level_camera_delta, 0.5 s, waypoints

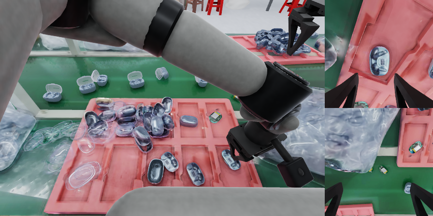R 335 165 342, 1 100 0, -100 1 1, 89. L 203 370 202, 0 100 6, -92 3 -40, 46. Base. Camera 455, 0 72 70, 100 0 0

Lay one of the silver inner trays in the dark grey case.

R499500500 L492530507500500500501 B500500500
